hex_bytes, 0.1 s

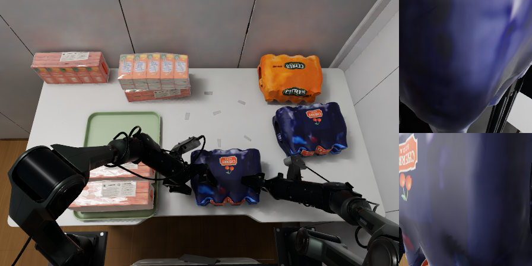R 183 762 173, -68 66 30, 70 72 0, 100. L 23 760 161, 71 64 -29, 69 -72 9, 100. Camera 862, 2 92 40, 100 -2 0

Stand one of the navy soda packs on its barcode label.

7DE7CF7F385E7E38110007EF8207EE7E07FE80A000
